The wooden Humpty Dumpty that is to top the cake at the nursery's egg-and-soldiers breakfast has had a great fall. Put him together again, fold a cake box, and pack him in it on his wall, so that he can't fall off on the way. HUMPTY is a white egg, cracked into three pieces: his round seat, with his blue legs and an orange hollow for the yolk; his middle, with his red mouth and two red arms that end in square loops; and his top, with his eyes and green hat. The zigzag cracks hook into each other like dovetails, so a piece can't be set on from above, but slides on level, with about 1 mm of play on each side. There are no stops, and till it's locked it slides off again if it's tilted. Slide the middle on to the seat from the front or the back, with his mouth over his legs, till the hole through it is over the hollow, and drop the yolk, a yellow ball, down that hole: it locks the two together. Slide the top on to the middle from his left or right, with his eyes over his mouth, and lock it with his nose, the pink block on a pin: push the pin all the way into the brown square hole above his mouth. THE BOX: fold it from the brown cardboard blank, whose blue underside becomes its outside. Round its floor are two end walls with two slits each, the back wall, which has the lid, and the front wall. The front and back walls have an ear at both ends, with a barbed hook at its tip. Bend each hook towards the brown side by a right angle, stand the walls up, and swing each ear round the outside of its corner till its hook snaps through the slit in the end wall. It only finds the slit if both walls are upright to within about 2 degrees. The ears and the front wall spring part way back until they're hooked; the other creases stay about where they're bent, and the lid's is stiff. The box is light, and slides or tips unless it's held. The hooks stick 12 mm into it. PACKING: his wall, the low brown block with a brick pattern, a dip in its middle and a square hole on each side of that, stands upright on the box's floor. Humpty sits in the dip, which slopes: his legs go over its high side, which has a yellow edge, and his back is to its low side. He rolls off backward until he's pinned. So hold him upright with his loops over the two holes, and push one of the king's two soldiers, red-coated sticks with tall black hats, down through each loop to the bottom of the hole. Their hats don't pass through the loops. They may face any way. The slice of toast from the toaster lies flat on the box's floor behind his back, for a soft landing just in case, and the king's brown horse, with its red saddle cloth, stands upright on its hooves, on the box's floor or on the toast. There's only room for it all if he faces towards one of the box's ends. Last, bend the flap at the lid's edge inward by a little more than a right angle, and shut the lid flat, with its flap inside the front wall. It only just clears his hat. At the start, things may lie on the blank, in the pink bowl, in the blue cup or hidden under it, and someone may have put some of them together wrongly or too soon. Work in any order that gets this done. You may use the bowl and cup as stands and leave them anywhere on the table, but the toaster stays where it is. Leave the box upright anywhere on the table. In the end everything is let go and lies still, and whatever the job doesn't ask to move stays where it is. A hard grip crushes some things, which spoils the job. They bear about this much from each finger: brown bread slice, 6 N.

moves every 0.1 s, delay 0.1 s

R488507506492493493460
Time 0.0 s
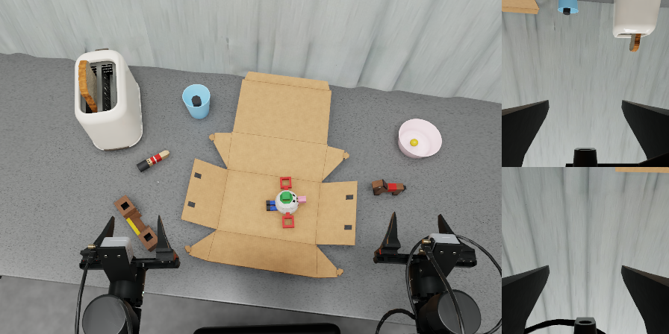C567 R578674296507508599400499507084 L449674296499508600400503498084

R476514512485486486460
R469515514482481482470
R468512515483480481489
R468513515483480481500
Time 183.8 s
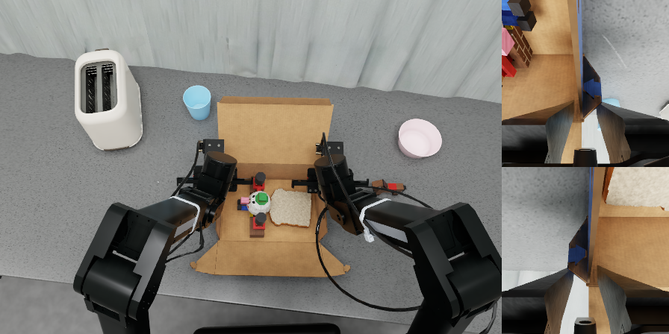C567 R546720336503576565400501504020 L483722337501576565400499502018

R498501495499500501481 L503500496499500500482
R499501497500501500493 L501499498500500500494
R501501497
R501500498
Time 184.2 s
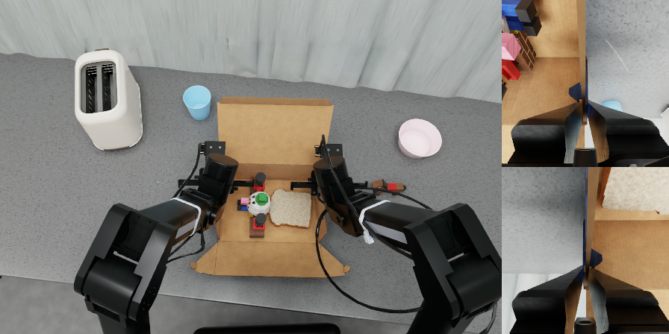C567 R545720336502576565400500503005 L484722337501576564400500502005

R501500498
R501500498
hold
hold
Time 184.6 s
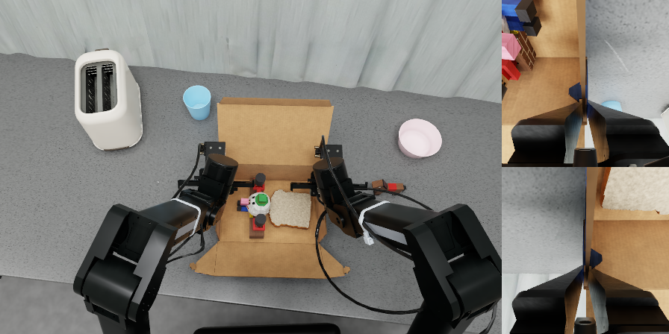C567 R545720335502576565400500504005 L484722336502577564400500503005

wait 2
R501498500 L500497500
R500495500 L500495500
R500495503 L500496503
R500496507 L500497506
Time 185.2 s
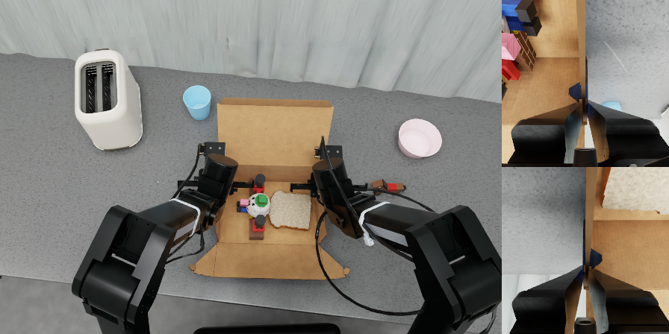C567 R545720334502577564400500504005 L484722336502577563400500503005

R500496510 L500497509
R500497511 L500497511
R499497519501499500496 L499497518
R498497527 L498497525
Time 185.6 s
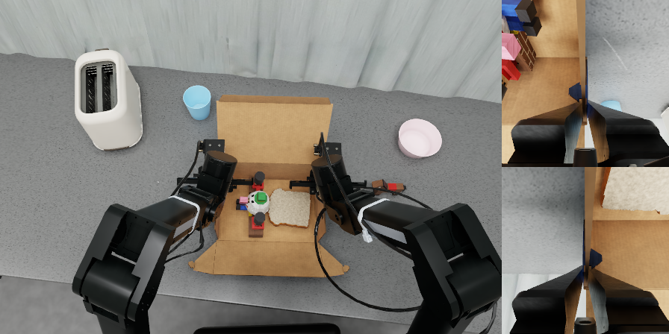C567 R544719337502577564400500504005 L483722338501577563400500502005

R498496531 L498497529502499499496
R498497531501499500496 L497498529
R498498530 L498498528501499499496
R498498530501499500496 L498498528
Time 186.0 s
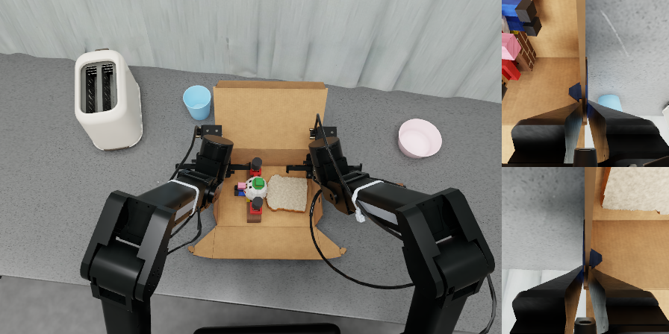C567 R542719349501577564400500502005 L481722349500577564400500501005

R499499522 L499499520
R500500513 L500501512501499500496
R501501508 L501502507
R501500508 L501501507
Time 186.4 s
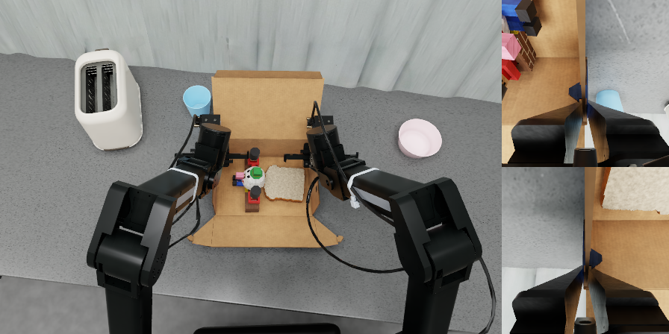C567 R542720353501577564400499502005 L480722353500577564400499500005

R500499507 L500500506
R500500506 L501500505
R501500505 L501500504
R501499504 L501500504
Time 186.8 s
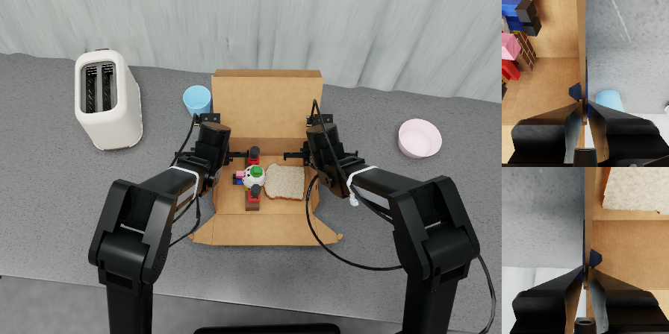C567 R541720354501577564400500502005 L480722354500577564400500500005

R501499504 L501500504
R501500504 L501500503
R500500503 L500500502
R500499502 L500499502
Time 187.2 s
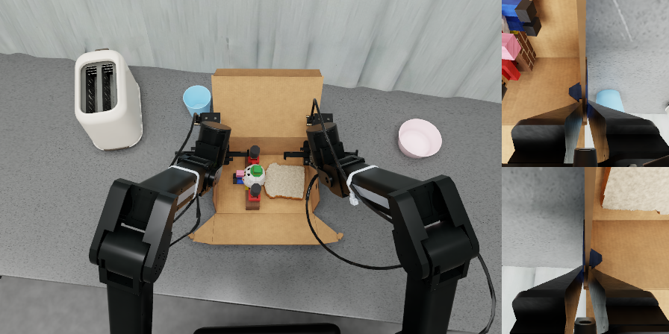C567 R541720355501576564400500501005 L480722355500577564400500500005

hold
hold
R500500501500500500519 L500499501500500499518
R500500501500500500519 L500499501500500499518
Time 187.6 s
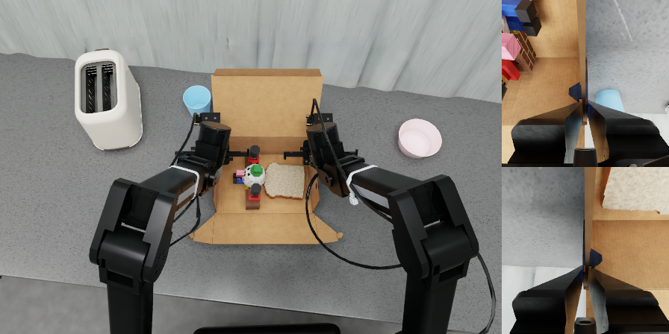C567 R542720355501576565400500501009 L480722355500577564400500500009

R500500500500499500513 L500500500500500500512
L499502498
L499502498
L499502498
